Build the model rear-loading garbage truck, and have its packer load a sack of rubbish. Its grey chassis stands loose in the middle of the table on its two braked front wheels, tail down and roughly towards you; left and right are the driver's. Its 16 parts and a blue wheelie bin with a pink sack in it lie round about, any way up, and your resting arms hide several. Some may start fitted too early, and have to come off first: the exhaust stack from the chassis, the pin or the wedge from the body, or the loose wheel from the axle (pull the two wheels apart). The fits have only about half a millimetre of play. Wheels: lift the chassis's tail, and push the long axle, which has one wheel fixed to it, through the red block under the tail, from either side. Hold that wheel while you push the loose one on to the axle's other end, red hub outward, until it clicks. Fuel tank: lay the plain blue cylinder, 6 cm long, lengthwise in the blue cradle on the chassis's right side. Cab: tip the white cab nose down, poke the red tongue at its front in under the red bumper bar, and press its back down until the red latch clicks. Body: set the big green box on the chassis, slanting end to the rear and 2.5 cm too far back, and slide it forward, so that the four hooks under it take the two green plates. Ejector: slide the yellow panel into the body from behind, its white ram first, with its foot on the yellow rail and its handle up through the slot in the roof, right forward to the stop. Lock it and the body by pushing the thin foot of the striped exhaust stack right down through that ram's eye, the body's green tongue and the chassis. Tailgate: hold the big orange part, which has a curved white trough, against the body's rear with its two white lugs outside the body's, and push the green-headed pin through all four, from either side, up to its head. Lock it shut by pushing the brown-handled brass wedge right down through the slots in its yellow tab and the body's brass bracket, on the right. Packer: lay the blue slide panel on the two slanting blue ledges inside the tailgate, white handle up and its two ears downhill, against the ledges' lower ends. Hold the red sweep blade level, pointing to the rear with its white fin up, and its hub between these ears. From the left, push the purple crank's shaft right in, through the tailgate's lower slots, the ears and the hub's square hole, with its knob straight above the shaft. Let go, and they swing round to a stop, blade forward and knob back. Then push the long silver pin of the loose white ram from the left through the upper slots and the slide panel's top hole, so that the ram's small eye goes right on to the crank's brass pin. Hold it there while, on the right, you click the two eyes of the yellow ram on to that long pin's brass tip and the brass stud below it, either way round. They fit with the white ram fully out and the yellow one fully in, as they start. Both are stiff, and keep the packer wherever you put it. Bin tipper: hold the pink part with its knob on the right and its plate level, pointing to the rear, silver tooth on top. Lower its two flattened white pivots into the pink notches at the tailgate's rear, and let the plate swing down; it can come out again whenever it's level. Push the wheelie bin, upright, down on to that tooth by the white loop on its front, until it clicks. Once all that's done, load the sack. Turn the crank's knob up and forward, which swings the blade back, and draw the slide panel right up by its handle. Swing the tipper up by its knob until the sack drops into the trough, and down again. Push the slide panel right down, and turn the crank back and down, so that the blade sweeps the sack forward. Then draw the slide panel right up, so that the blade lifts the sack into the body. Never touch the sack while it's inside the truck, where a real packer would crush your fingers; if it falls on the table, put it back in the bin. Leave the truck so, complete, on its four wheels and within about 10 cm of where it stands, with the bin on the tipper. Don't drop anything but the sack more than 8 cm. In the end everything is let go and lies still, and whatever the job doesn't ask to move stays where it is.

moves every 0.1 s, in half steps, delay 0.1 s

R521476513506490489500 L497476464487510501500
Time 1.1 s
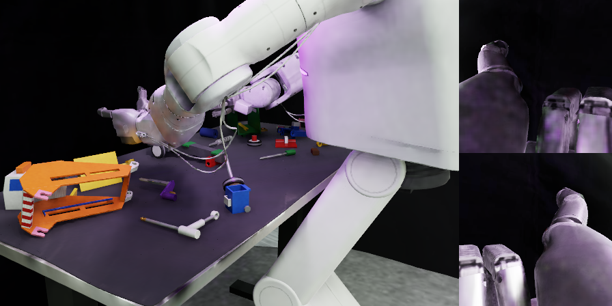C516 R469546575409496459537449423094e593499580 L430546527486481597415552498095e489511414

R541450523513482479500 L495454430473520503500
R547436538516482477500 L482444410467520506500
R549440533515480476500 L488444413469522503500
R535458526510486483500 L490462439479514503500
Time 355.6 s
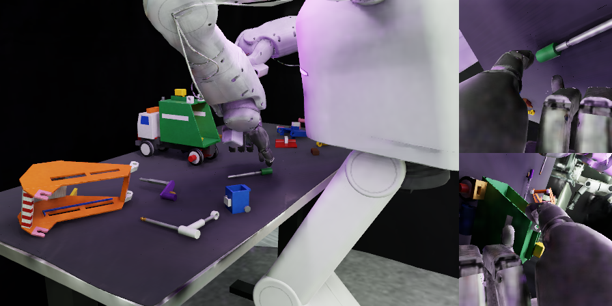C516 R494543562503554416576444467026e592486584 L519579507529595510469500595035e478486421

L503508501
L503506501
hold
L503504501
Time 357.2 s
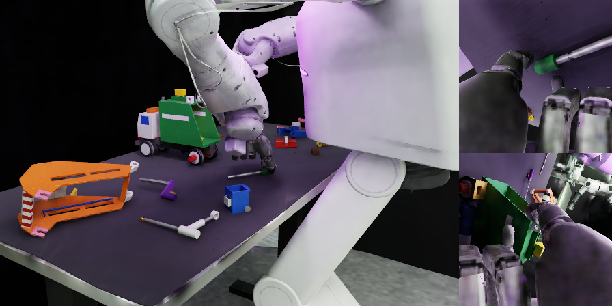C516 R494543562503554416576444467026e592486584 L521584508529595510469500595036e479490423

L501502502
L503504501
L502504499
L500504500
L501504502
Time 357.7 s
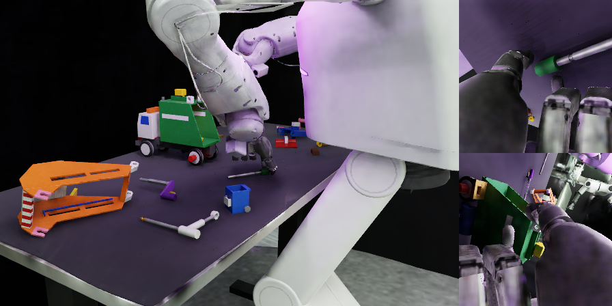C516 R494543562503554416576444467026e592486584 L521585508529595510468500595036e479490424

L503506501
L503506501
L501504502
L500502500
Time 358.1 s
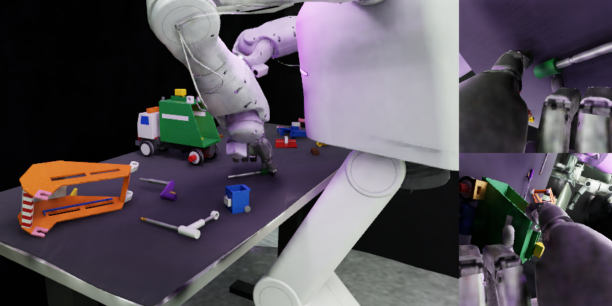C516 R494543562503554416576444467026e592486584 L521586508529595510469500595036e479491424

hold
hold
hold
L500502500502500499463
L500500500502500499463
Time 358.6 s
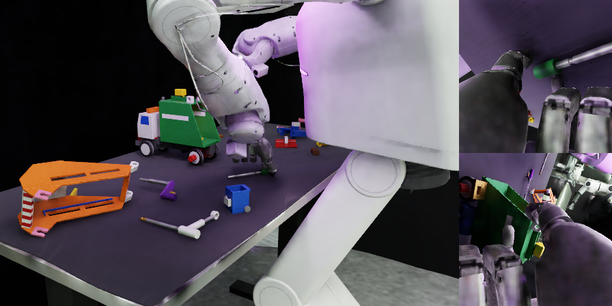C516 R494543562503554416576444467026e592486584 L521586508529595510469499595013e479491424

L500500500500500500489
L500500500500500500489
L500500500500500500489
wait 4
L500484500
L500466500
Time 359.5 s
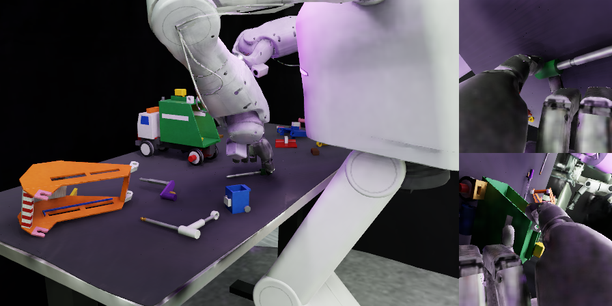C516 R494543562503554416576444467026e592486584 L522586508530595510469500595013e479490424

L488472499
L476486495
L473490492
L473490492
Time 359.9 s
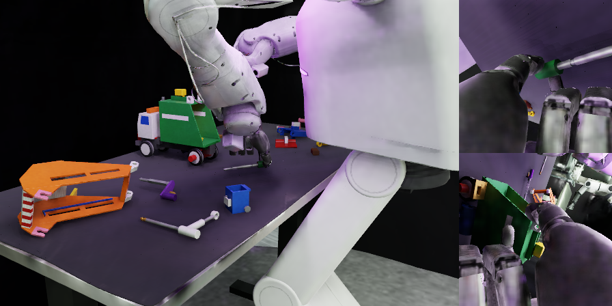C516 R494543562503554416576444467026e592486584 L518581507530595510469499595013e479487420

L473490494
L473496494
L473500492
L473502492
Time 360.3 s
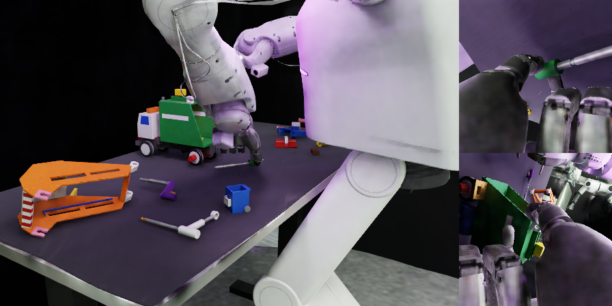C516 R494543562503554416576444467026e592486584 L513580505529595510469500595013e479485418

L473502494
L473502494
L471502493
L473502494
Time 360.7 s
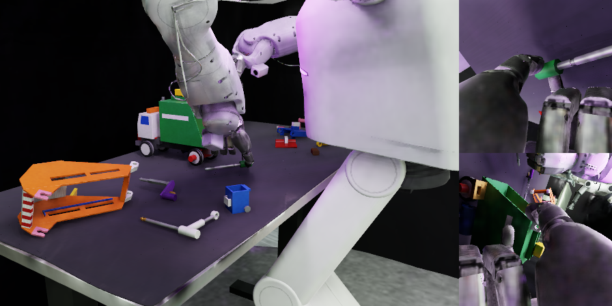C516 R494543562503554416576444467026e592486584 L507580504529595510469500595013e479484416

L475500493
L473500492
L473502492
L473502494
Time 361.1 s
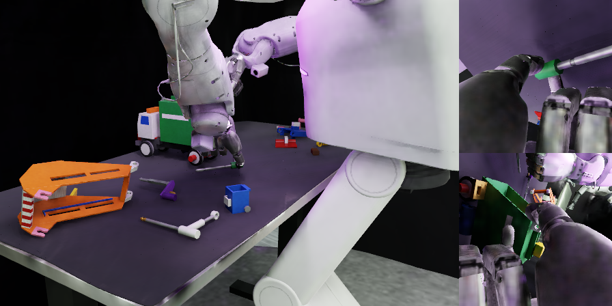C516 R494543562503554416576444467026e592486584 L501581502529595510469500595013e479484414

L473502494
L473502494
L476502495
L485500496
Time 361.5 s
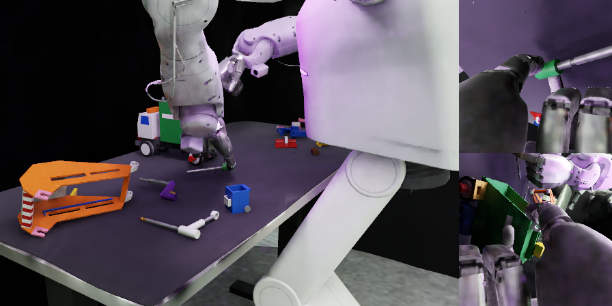C516 R494543562503554416576444467026e592486584 L496581501529595510469500595013e479483414

L488500497500502500490
L485502496
L483502497
L485500496
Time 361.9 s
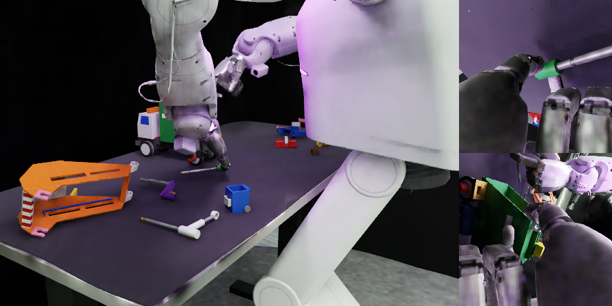C516 R494543562503554416576444467026e592486584 L493582500530595510470500595013e479483413

L486500498
L488500499
L490500498
L490500498
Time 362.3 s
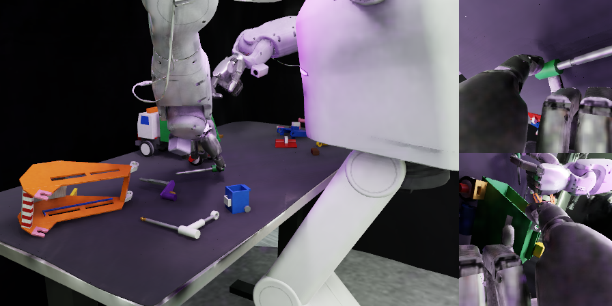C516 R494543562503554416576444467026e592486584 L490582499530595510470500595013e479483413

L490500498
L491500500
L491500500
L493500499
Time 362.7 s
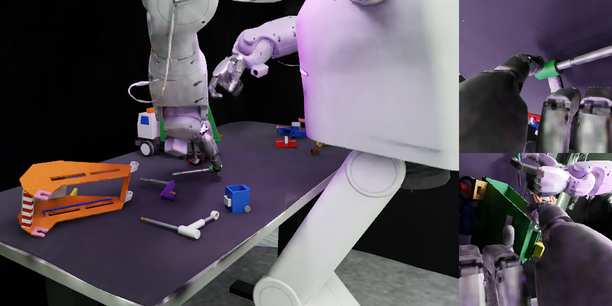C516 R494543562503554416576444467026e592486584 L488582499530595510469500595013e479483413

L493500499
L493500499
L493500499
L493500499
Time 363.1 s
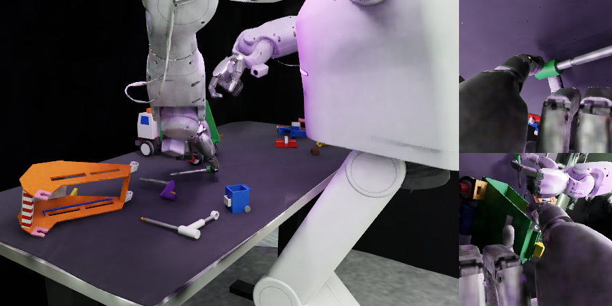C516 R494543562503554416576444467026e592486584 L487582499529595510470500595013e479483413

L493500499
L493500499
L493500499
L496500500
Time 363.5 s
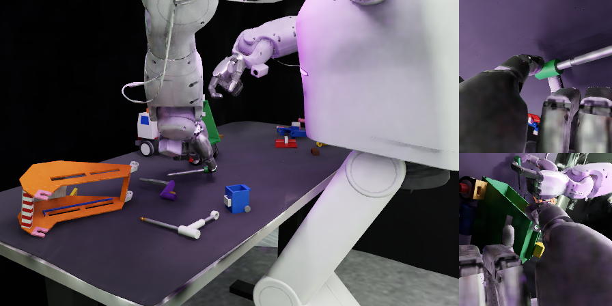C516 R494543562503554416576444467026e592486584 L486582498529595510470500595013e479483413

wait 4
L500502500
L502506499
L503508501501500497490
L500508500
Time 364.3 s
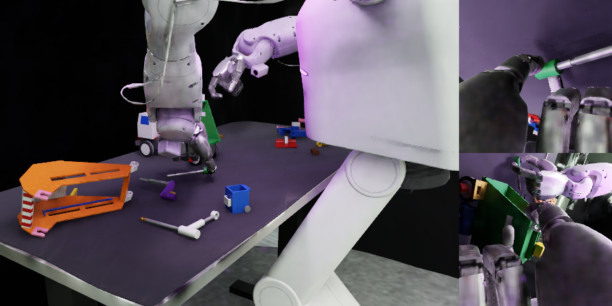C516 R494543562503554416576444467026e592486584 L485583498530595510469500595013e479484413

L500504500
L502504499
L502506499
L500508500
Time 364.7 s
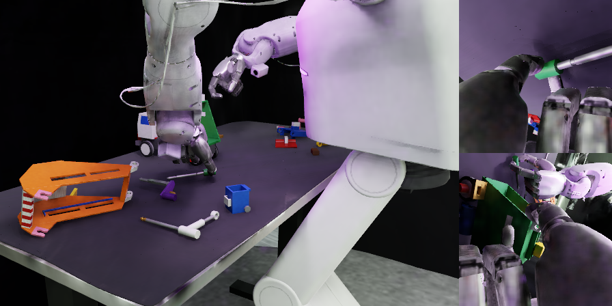C516 R494543562503554416576444467026e592486584 L486584498531595510469499595013e479485413

L500508500500498500490
L502506499
L502504499
L500504500
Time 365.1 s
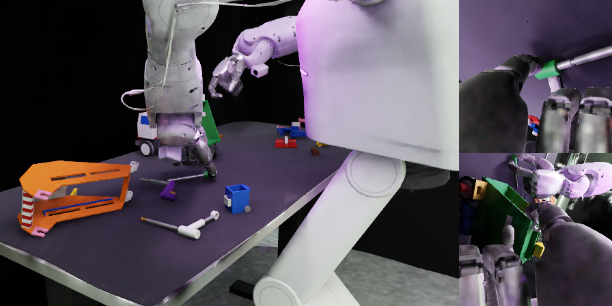C516 R494543562503554416576444467026e592486584 L486585498531595511469500595013e479485414

L500504500
L500506500
L500506500
hold
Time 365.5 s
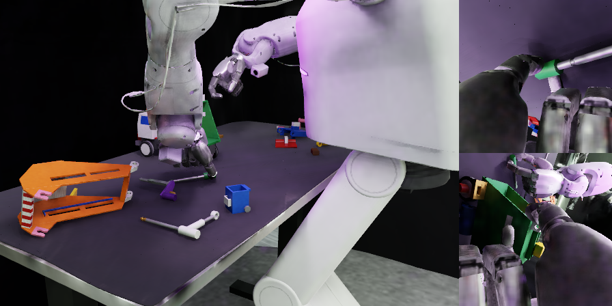C516 R494543562503554416576444467026e592486584 L486586498531595511469499595013e479486414

hold
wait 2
L500500500500500500520
L500500500500500500520
L500500500500500500515
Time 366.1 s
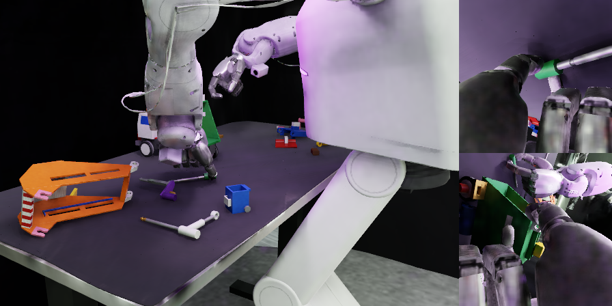C516 R494543562503554416576444467026e592486584 L486586498531595511469500595027e479486414

hold
hold
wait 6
L496486500
L490472498
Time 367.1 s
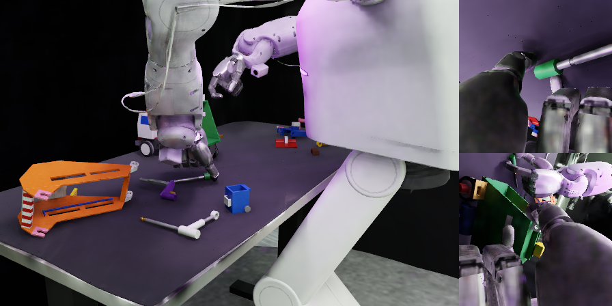C516 R494543562503554416576444467026e592486584 L486585498531595511469500595029e479485413

L487460495500500504500
L487452495498500510500
L493470499493500518500
L501490502493500523500
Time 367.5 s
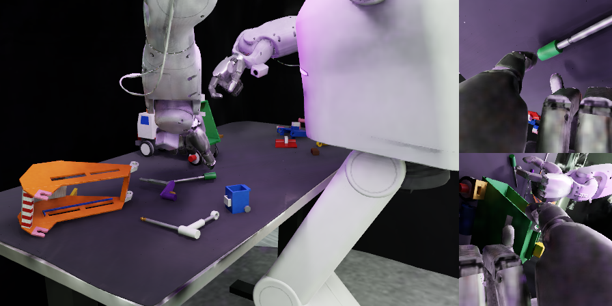C516 R494543562503554416576444467026e592486584 L484577497523597508469499595029e479480410

L505498502493500518500
L505498502493500518500
L508498503494500520500
L508498503494500520500
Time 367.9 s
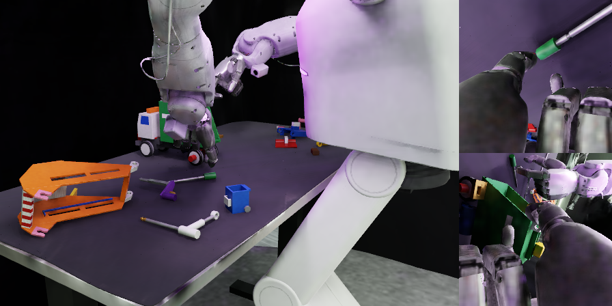C516 R494543562503554416576444467026e592486584 L485577498508600503468500595029e479477411

L507500501492500521500
L505500502492500521500
L506498504494500520500
L508498503494500522500
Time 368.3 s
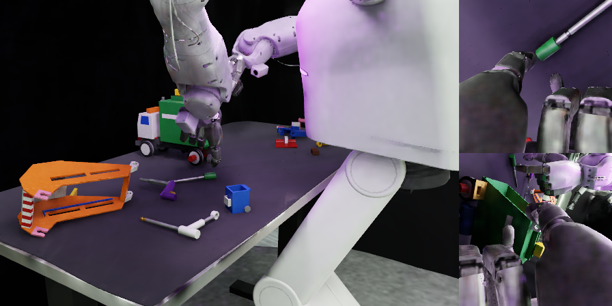C516 R494543562503554416576444467026e592486584 L486577498493600498468500595029e478476415

L508500503493500523500
L508500503492500521500
L505498502496502511500
hold
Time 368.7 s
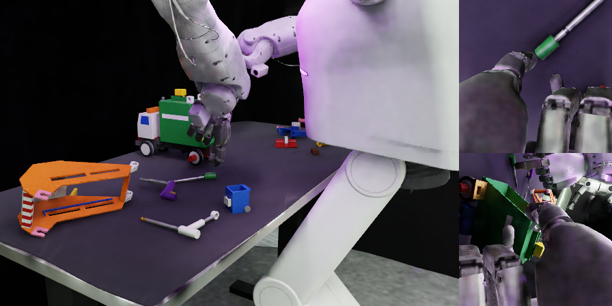C516 R494543562503554416576444467026e592486584 L488577499479598494469500595029e478476418

hold
hold
L499504498
L499506498
L499508498
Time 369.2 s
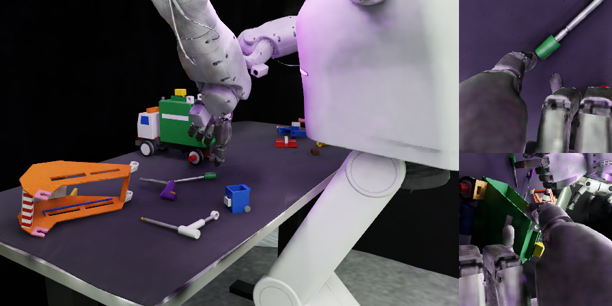C516 R494543562503554416576444467026e592486584 L488577499479598494469500595029e478476419

L497508499
L499508498
L500504500e501516488
L500504500e501518488
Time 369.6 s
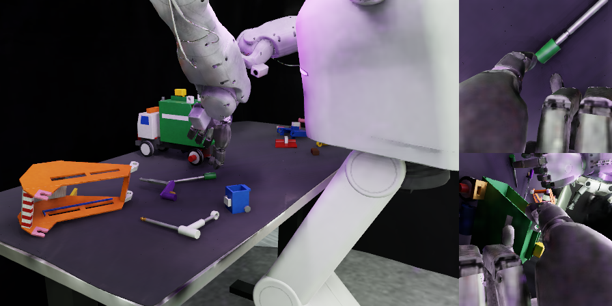C516 R494543562503554416576444467026e592486584 L487578499479598494469499595029e478477419

L499508498
L499508498
L500508500
L500508500
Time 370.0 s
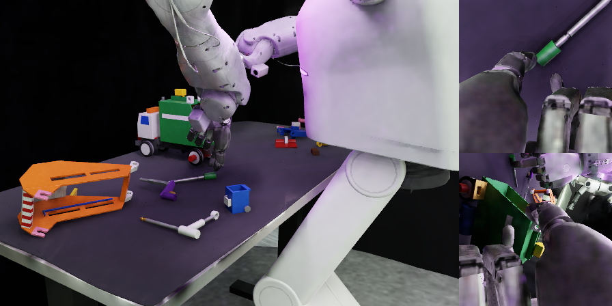C516 R494543562503554416576444467026e592486584 L487580499479598494469500595029e478479417

L499504498
L499504498e501514488
L500506500e503518488
L499508498
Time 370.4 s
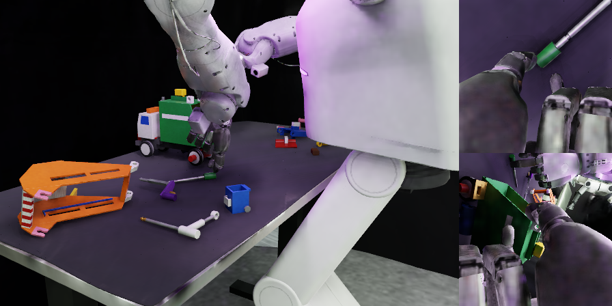C516 R494543562503554416576444467026e592486584 L487581499479598494469500595029e478481417

L497508499
L499508498
L500504500
L500504500
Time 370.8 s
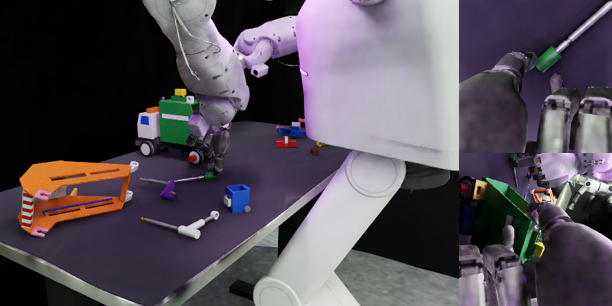C516 R494543562503554416576444467026e592486584 L486582498479598494469500595029e478482416

L500506500e503514492
L500508500e502516490
L498510496
L499506498
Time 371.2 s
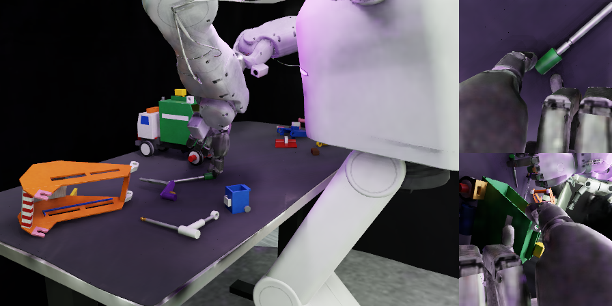C516 R494543562503554416576444467026e592486584 L486584498479598494469500595029e479484416

L500504500
L500504500
L500506500
L499506498
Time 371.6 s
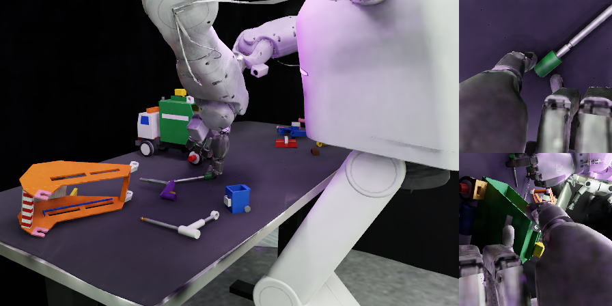C516 R494543562503554416576444467026e592486584 L486585498479598494469500595029e479485416

L499504498e502514490
L498504501e504516489
L499506498
L499506498
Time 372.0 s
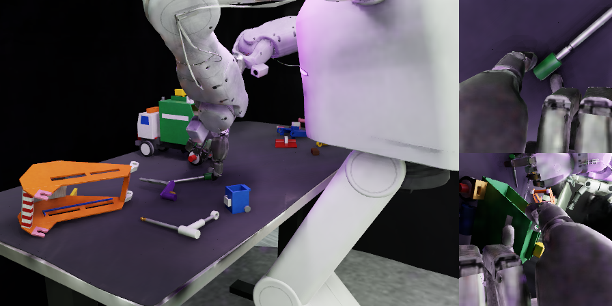C516 R494543562503554416576444467026e592486584 L486586498479598494469500595029e479487415

hold
hold
hold
hold
L500500500500500500470
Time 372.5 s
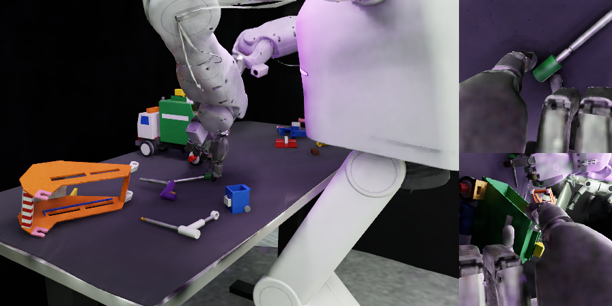C516 R494543562503554416576444467026e592486584 L486586498479598494469500595029e479487415

L500500500500500500470
L500500500500500500488
L500500500500500500488
L500500500500500500488
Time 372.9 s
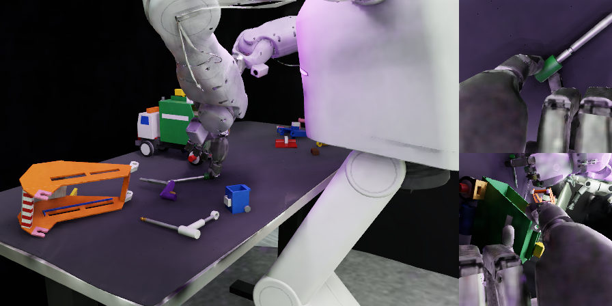C516 R494543562503554416576444467026e592487584 L486586498479598494469500595014e479487414

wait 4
R499498492491504500496 L500488500
R499496483483508501500 L500476500
R503498481483508501500 L498472501
R502498486486506502500 L498476501
R500498485486506502500 L499476503501498493490
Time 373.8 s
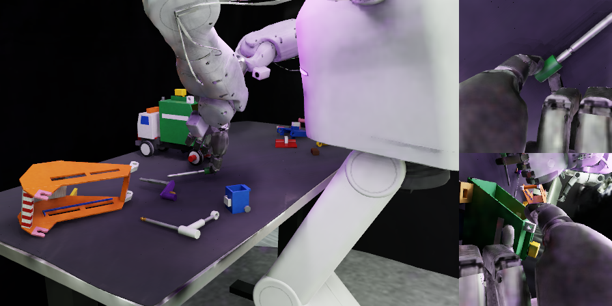C516 R494542558499544410575441470024e593489584 L486581498479598494469500595014e479485413

R500498480483508501500 L499474507502494484490
R500498480482508499500 L497472508503494481490
R502498484485506500500 L497474508504496485490
R502496479483508501500 L497474508505494481490
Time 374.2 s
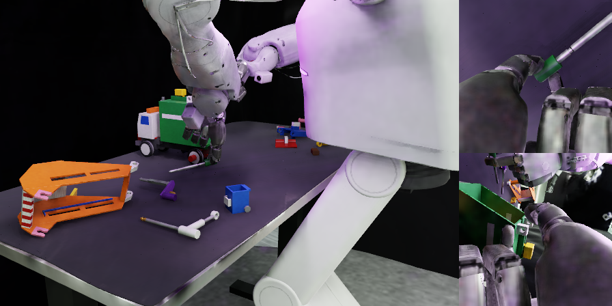C516 R494541554494532406574438474024e595491584 L486576499492600495466502594014e479483410

R500496476477510502500 L498474510504492474490
R502498479478508501500 L496478511504492479490
R501496478479508503500 L498478510506494478490
R499494474477510502500 L499474512506492473490
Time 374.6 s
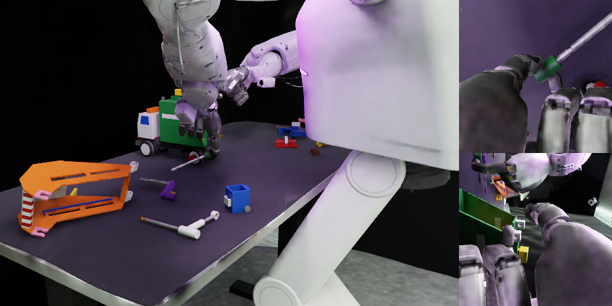C516 R494540549487516402573435479024e597494583 L486571501510599498462506592014e480482408

R501498478478510501500 L496478511504492479490
R501498478478510501500 L498478510504494479490
R501496473477510502500 L499476512504494474490
R503496477481508502500 L498478510505494476490
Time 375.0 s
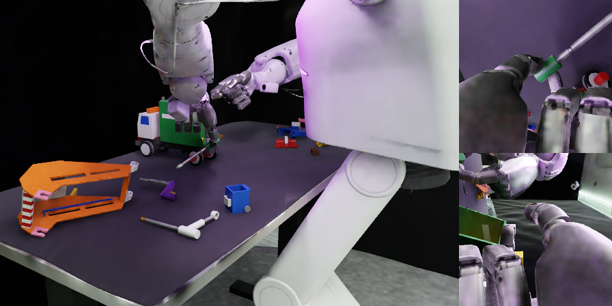C516 R494539543480499402572432486024e600497583 L486566504528596502459510590014e480482407

R501496478480508500500 L500478509505492476490
R500494476477510502500 L498476510504492474490
R500496476479510503500 L498480510504494479490
R500498476478510501500 L500480511504494479490
